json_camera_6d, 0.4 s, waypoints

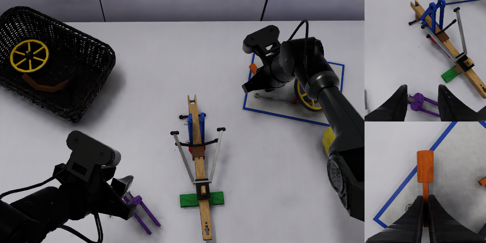R 184 -91 1010, -13 12 98, 89 -43 17, 4. L -108 94 750, 41 -16 90, 85 41 -31, 30. Camera 931, 0 -40 -92
{"right": {"position": [0.184, -0.091, 1.010], "rotation": [-0.442, -0.896, 0.048, 0.887, -0.429, 0.171], "gripper": 0.004}, "left": {"position": [-0.108, 0.094, 0.750], "rotation": [0.325, -0.897, -0.301, 0.854, 0.415, -0.314], "gripper": 0.030}}

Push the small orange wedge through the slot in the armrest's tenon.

{"right": {"position": [0.092, -0.091, 0.934], "rotation": [-0.779, -0.616, -0.113, 0.609, -0.788, 0.097], "gripper": 0.000}, "left": {"position": [-0.121, 0.065, 0.755], "rotation": [-0.129, -0.988, -0.088, 0.895, -0.078, -0.438], "gripper": 0.031}}
